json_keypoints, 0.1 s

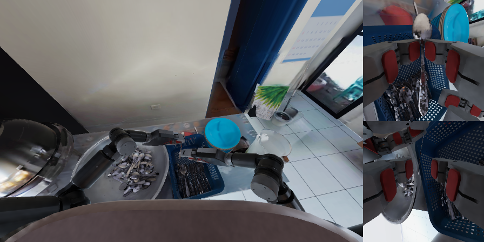R 376 -24 212, 37 61 -70, -5 -74 -67, 44. L 493 -3 175, 34 -63 -70, -8 -76 64, 12. Base. Head 0 50. Camera 78 0 881, 63 0 -77, 0 -100 0
{"right": {"points": [331.5, -97.9, 295.5, 377.6, -0.6, 233.5, 374.7, -47.8, 190.3]}, "left": {"points": [451.4, 71.9, 258.8, 491.5, -15.3, 185.0, 493.9, 8.8, 164.7]}, "base": [0.0, 0.0, 0.000], "head": [0.000, 0.878]}

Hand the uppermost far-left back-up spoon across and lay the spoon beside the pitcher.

{"right": {"points": [330.4, -95.5, 294.0, 376.4, 0.6, 230.9, 373.6, -44.2, 189.9]}, "left": {"points": [451.6, 71.8, 258.9, 491.7, -15.2, 185.1, 494.1, 8.4, 165.1]}, "base": [0.0, 0.0, -0.001]}
